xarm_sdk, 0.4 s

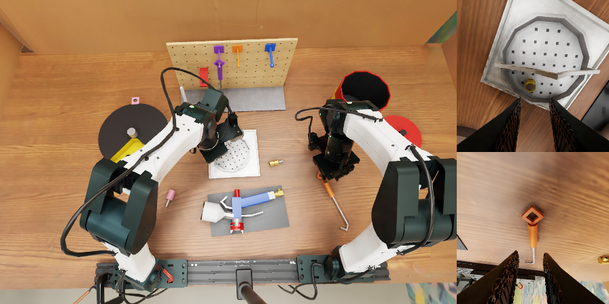R 243 -264 64, -34 -13 -93, 35 -94 0, 31. L 336 67 61, 5 -14 -99, -88 -47 2, 35. Camera 68 26 801, 34 0 -94, -3 -100 -1
right.set_servo_cartesian([242.8, -264.4, 64.0, -179.8, 21.4, 20.7])
right.set_gripper_position(272)
left.set_servo_cartesian([336.3, 67.1, 60.8, 178.9, -8.8, -62.0])
left.set_gripper_position(309)

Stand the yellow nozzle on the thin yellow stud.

right.set_servo_cartesian([242.9, -264.6, 64.1, -179.9, 21.3, 20.7])
right.set_gripper_position(275)
left.set_servo_cartesian([335.6, 65.8, 34.3, 178.6, -8.4, -68.8])
left.set_gripper_position(257)
